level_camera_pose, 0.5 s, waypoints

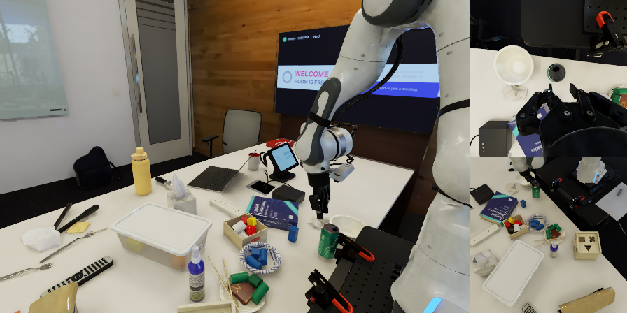R 338 474 727, 20 96 -18, -65 -1 -76, 50. Camera 642, 1 34 94, 100 -3 0
R584618432520596482435499424050

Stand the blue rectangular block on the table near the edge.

R568624444525594477434500425050
